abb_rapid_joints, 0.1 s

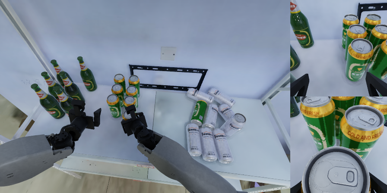R joints -19 -16 62 100 -39 -32 -31, 499 196 124, 70 51 -50, 59 -81 0, 66. L joints -25 80 -18 -124 68 -11 -37, 474 368 201, 93 -1 -36, -1 -100 -1, 80. Torso joints -37. Base. Head 8 52. Camera 149 68 767, 61 9 -79, 15 -99 0
T_ROB_R: MoveAbsJ [-19.0,-15.6,61.9,99.8,-38.8,-31.7,-31.0], vmax, fine, tool0;
T_ROB_R: g_MoveTo 66.3;
T_ROB_L: MoveAbsJ [-24.9,79.6,-18.4,-124.2,68.2,-11.4,-37.2], vmax, fine, tool0;
T_ROB_L: g_MoveTo 80.2;
Set_torso [-37.0];
Set_base [0.0,0.0,0.0];
Set_head [8.0,52.3];

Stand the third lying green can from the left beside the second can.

T_ROB_R: MoveAbsJ [-19.1,-15.5,62.0,99.3,-38.4,-30.8,-30.7], vmax, fine, tool0;
T_ROB_R: g_MoveTo 25.4;
T_ROB_L: g_MoveTo 81.2;
Set_head [8.0,52.4];
